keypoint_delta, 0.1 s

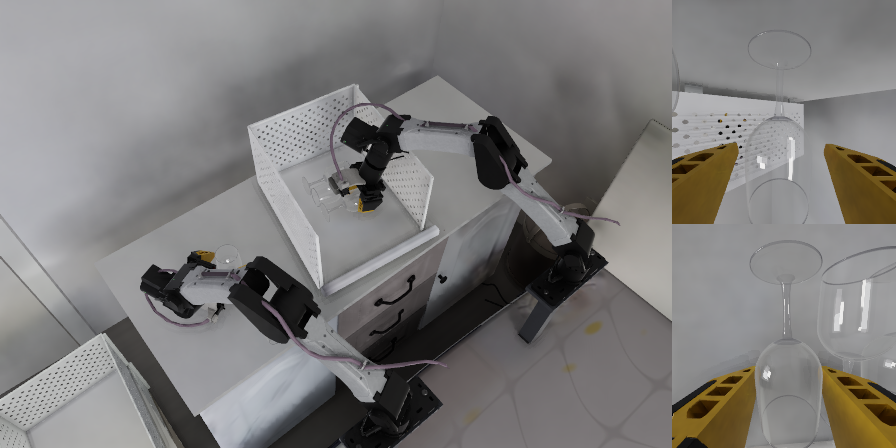R 54 1104 896, -34 93 -12, -46 -5 89, 57. L -251 1077 683, 33 44 83, -93 -1 38, 85. Camera 1169, 0 80 59, 100 0 0

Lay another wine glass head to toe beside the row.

R500501500498500503502500495 L500500500495499502504500498
